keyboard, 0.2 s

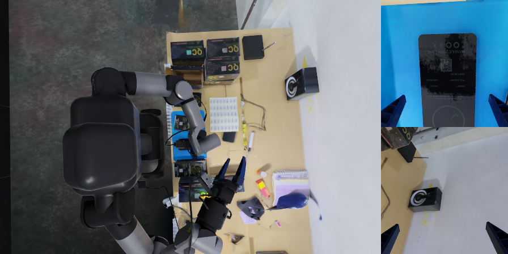R 166 720 -76, 44 29 85, 34 -93 15, 96. L 0 1133 -20, -24 97 -1, -4 0 100, 92. Camera 1174, 0 100 7, 100 0 0

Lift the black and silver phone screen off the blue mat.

L> d2 f4 w1 x6
